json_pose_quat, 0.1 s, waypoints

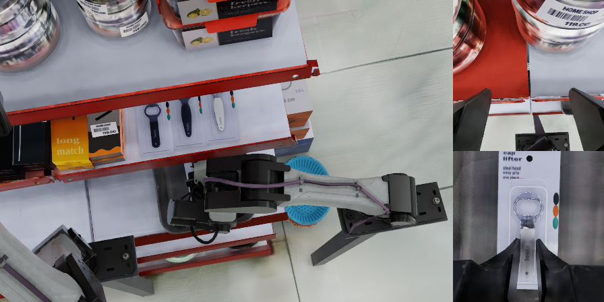R 179 54 45, 75 6 -66, 4 -100 -6, 18. L 187 349 733, 85 -1 -53, -3 -100 -2, 87. Camera -152 52 1430, 28 -5 -96, -18 -98 0
{"right": {"position": [0.179, 0.054, 0.045], "rotation": [0.033, -0.911, -0.005, -0.412], "gripper": 0.018}, "left": {"position": [0.187, 0.349, 0.733], "rotation": [0.001, -0.875, 0.016, -0.484], "gripper": 0.087}}

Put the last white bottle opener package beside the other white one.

{"right": {"position": [0.175, 0.061, 0.076], "rotation": [0.034, -0.910, -0.002, -0.413], "gripper": 0.000}}
